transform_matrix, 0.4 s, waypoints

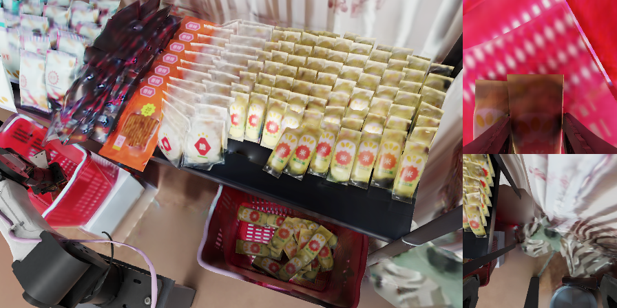R 270 -350 774, 45 1 -89, 1 -100 -1, 90. L 202 822 177, 23 26 -94, 74 -68 0, 37. Camera 62 17 1022, 39 27 -88, 30 -94 -15
right matrix: 0.894 0.013 0.449 0.270 0.007 -1.000 0.014 -0.350 0.449 -0.009 -0.894 0.774; gripper: 0.090
left matrix: 0.635 0.738 0.230 0.202 0.691 -0.675 0.257 0.822 0.345 -0.004 -0.939 0.177; gripper: 0.037

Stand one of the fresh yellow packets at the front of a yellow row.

right matrix: 0.894 0.013 0.449 0.270 0.008 -1.000 0.014 -0.350 0.449 -0.009 -0.894 0.774
left matrix: 0.647 0.727 0.229 0.206 0.685 -0.687 0.242 0.815 0.333 0.000 -0.943 0.176; gripper: 0.044
